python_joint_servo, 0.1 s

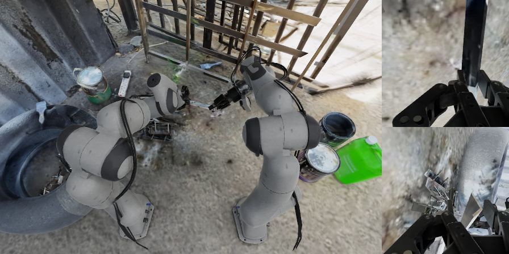R joints 28 17 -31 -115 60 87 -56, 481 -95 257, -35 81 -47, -28 39 88, 45. L joints -37 1 12 -134 -34 156 115, 545 39 229, 30 -37 -88, 86 -29 41, 25. Camera -115 -15 1190, 46 3 -89, 3 -100 -2
right.servo_j([0.493, 0.302, -0.546, -2.009, 1.044, 1.518, -0.982])
right.gripper.move(0.045)
left.servo_j([-0.641, 0.023, 0.207, -2.333, -0.592, 2.726, 2.000])
left.gripper.move(0.025)

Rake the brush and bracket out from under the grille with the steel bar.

right.servo_j([0.493, 0.300, -0.546, -2.009, 1.043, 1.522, -0.988])
right.gripper.move(0.005)
left.gripper.move(0.000)
